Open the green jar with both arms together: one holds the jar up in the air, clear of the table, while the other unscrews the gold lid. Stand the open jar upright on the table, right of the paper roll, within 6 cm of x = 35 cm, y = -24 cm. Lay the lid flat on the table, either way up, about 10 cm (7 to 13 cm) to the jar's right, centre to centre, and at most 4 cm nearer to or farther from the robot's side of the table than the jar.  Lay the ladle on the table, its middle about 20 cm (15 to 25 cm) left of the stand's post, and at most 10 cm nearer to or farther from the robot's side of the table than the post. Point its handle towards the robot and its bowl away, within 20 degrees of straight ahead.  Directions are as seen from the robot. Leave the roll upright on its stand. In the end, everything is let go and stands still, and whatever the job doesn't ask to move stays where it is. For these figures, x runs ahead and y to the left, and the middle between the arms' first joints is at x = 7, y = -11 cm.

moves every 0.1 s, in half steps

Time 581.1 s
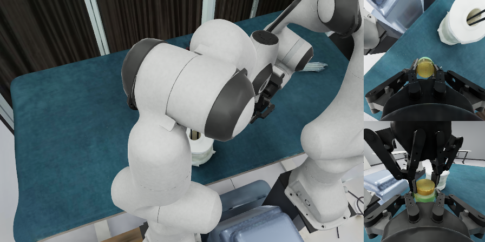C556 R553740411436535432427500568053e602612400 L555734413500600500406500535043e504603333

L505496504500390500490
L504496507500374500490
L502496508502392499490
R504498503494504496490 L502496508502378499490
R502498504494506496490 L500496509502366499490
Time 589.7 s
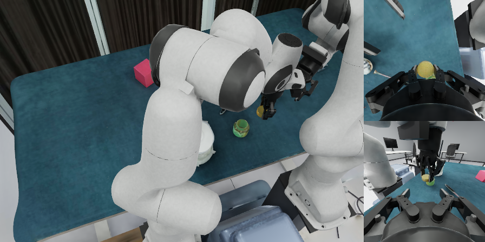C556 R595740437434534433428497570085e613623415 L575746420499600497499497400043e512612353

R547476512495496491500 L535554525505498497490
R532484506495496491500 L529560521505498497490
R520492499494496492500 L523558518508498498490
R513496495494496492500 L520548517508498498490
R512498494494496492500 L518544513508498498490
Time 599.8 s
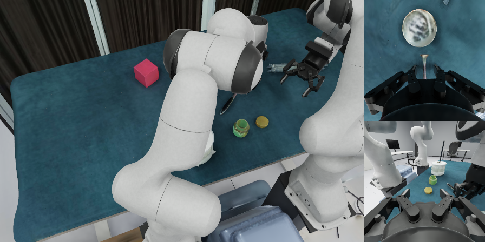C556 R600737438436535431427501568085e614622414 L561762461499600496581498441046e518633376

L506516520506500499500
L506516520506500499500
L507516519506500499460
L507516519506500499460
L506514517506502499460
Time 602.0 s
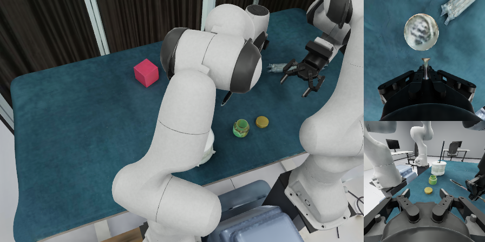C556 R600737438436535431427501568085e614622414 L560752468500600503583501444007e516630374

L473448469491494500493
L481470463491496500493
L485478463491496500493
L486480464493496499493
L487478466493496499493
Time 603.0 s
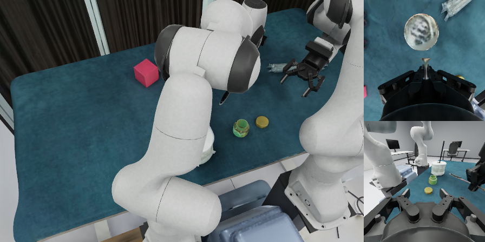C556 R600737438436535431427501568085e614622414 L557746463500600500585500447007e514625370

L503506501
L505508504
L505506506
L505504509
L505504509
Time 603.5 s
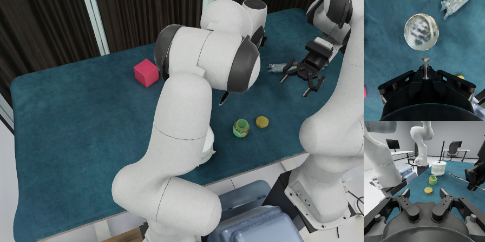C556 R600737438436535431427501568085e614622414 L557746463500600499584499446007e514625370

L504504507
L504504507
L505504509
L505504509
L505502509
L502502508
L503500505
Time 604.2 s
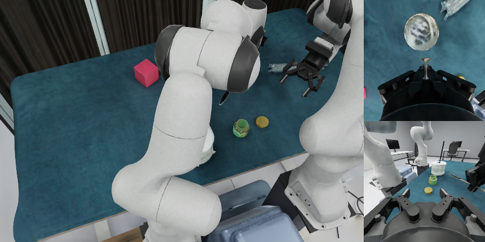C556 R600737439436535431427501568085e614622414 L557747464500600499584499446007e514625370

L501500502
hold
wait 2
L476484497500494500493
L451468491501486502493
L427454485501480502493
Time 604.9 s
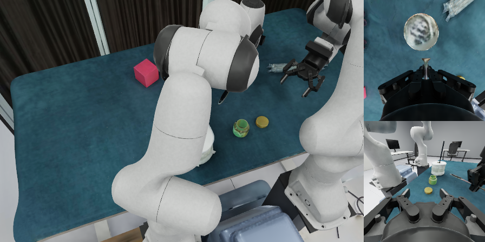C556 R600737439436535431427501568085e614622414 L556747465501600499585499447006e513625371

L410442474499476503494
L403438460499474503494
L424448456497480504494
L424452444497478504494
L422456439496476502494
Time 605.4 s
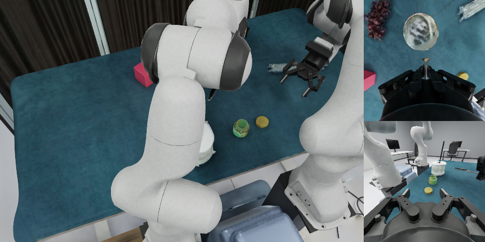C556 R600737439436535431427501568085e614622414 L541738465501600501591499458006e508619365

L413456435496474502494
L427464441496478502494
L423466436497478504494
L422468432497478504494
L415468426497476504494
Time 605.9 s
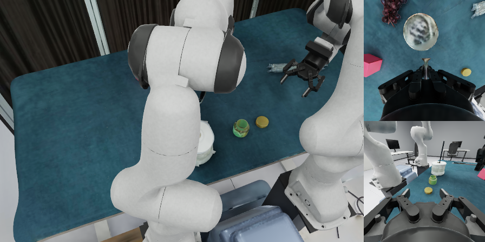C556 R600737439436535431427501568085e614622414 L528733459501600500595500469006e503613358

L431472434498480501494
L427474432498480501494
L425478428498480501494
L418480423498478501494
L434484433500482500494
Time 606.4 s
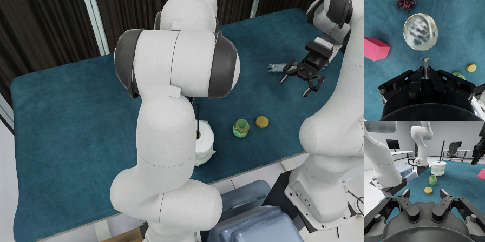C556 R600737439436535431427501568085e614622414 L515730451500600499598500479006e499608350

L434486428500480500494
L432490425503480501494
L425492419503478501494
L439494430503482501494
L436492427503482501494
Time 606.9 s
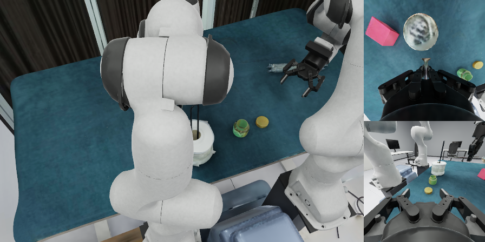C556 R600737439436535431427501568085e614622414 L502730443500600499599499488006e495605343

L435492425503480501494
L427494418501478502494
L439494430501482502494
L439496428502482504494
L435498425504482503494
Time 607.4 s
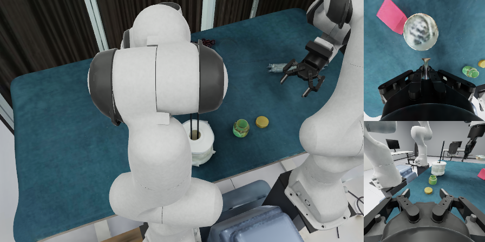C556 R600737439436535431427501568085e614622414 L491729434501600499600499499006e492603335

L427500418504480503494
L441498429502484504494
L441504424502482504494
L444510421502482504494
L440516414502480504494
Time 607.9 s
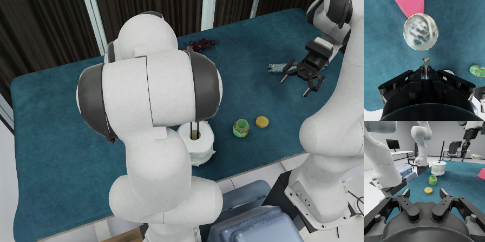C556 R600737439436535431427501568085e614622414 L479730425501600499600499509006e490601328

L453516425502484504494
L457522421502482504494
L462530416504480503494
L460538408503478501494
L471532421501482502494
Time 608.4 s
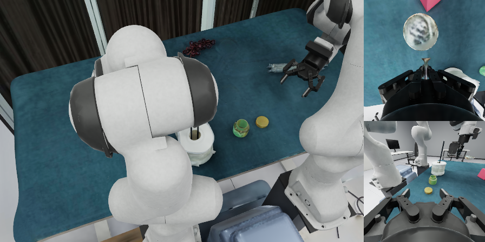C556 R600737439436535431427501568085e614622414 L470734415501600499598500518006e488601324

L472536420501484502494
L477542420502482504494
L478546417502482504494
L480558416501480502494
L481568418503480501494
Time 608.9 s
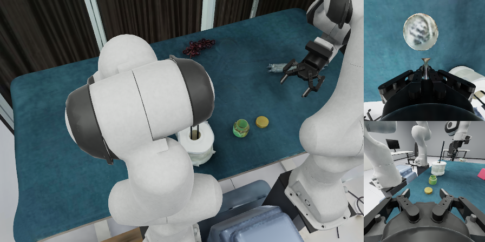C556 R600737439436535431427501568085e614622414 L463743403500600500596500529006e487601323

L487558435503482501494
L493570447500486500494
L499578458498490501494
L502582470498492501494
L505584475498494501494
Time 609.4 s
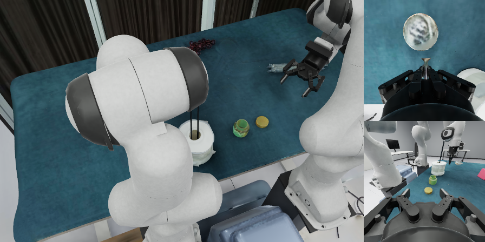C556 R600737439436535431427501568085e614622414 L461754397500600501593500537006e485602331

L508576480
L510566484
L509550487
L509536491
L505522493
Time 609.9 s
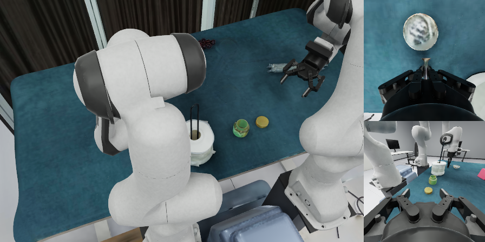C556 R600737439436535431427501568085e614622414 L461763395500600501593500538006e485605343

L504514494
L503508492498500501537
L502506490498500501537
L503506489498500501535
L503506487498500501526
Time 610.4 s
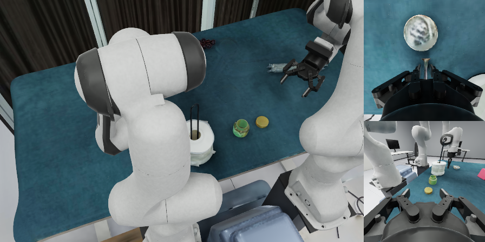C556 R600737439436535431427501568085e614622414 L461764396500600500593500537030e485606344

L503506487498500501517
L503506489498500501508
L504504491
L504502494
L504500494
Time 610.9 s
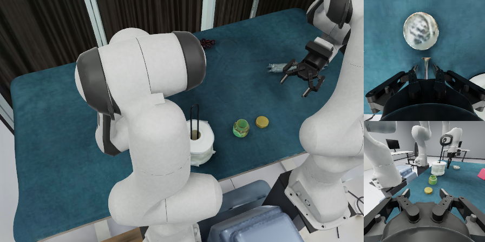C556 R600737439436535431427501568085e614622414 L461765395499600500593501537042e485606345

L504500494
L504500494
L504500494
L504500494
L504472494
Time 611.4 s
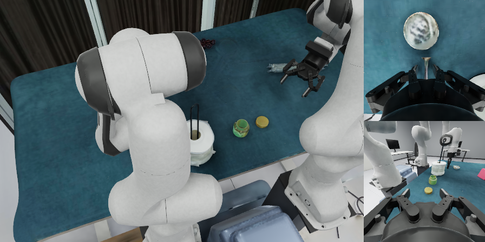C556 R600737439436535431427501568085e614622414 L461765395499600500593501537042e485606343

L504444494
L504398495
L505356504
L505338509504498495500
L502334508506496495500
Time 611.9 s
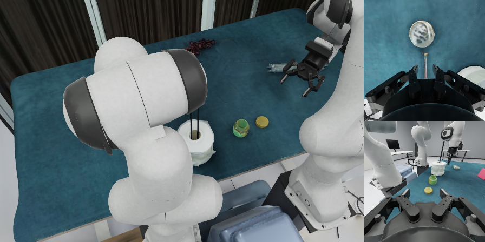C556 R600737439436535431427501568085e614622414 L462750395499600498593502537042e485601326

L498376501505498497500
L495420498
L495456496
L496478493
L495486494
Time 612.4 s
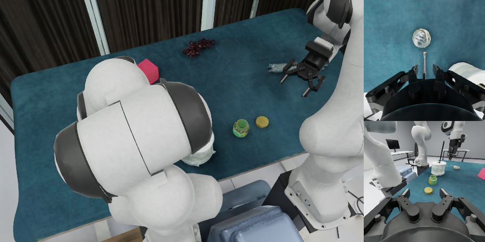C556 R600737439436535431427501568085e614622414 L463739395500600501593500537042e486601308

L494486496
L494484501
L493486504
L494488505
L496492505
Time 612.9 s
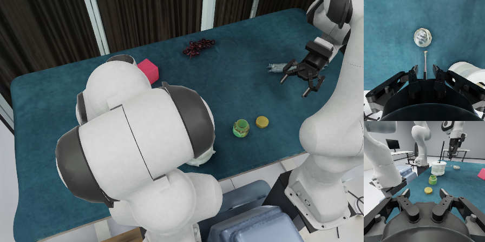C556 R600737439436535431427501568085e614622414 L462737394500600500593500538042e487601307

L497498504
hold
hold
hold
hold
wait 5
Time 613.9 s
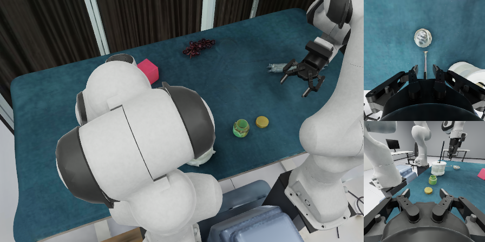C556 R600737439436535431427501568085e614622414 L462737394499600500593501538042e487601307

hold
hold
hold
hold
hold
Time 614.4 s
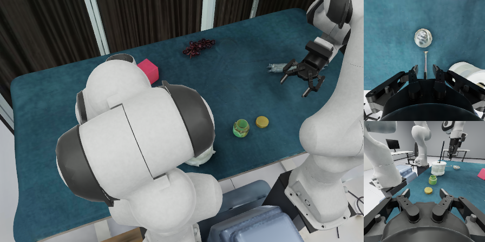C556 R600737439436535431427501568085e614622414 L461737394499600499593501538042e487601307

hold
hold
hold
hold
hold
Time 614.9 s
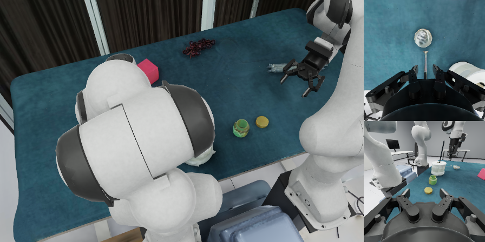C556 R600737439436535431427501568085e614622414 L461737394499600499593501537042e487601307

hold
hold
hold
hold
hold
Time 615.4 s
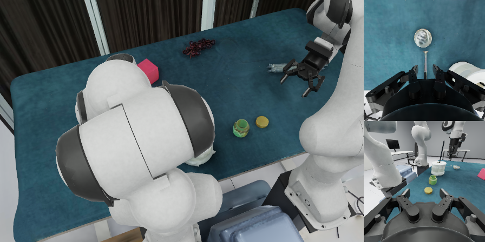C556 R600737439436535431427501568085e614622414 L462737394499600499593501537042e487601307

done
